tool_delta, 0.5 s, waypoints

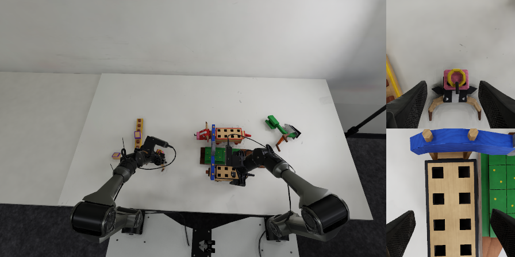R 166 909 281, -34 94 3, 7 -1 100, 95. L -180 917 373, 22 85 48, 92 -1 -40, 64. Camera 996, -1 88 48, 100 1 0

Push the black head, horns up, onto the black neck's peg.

R501499522501501500501 L499503522499499500501
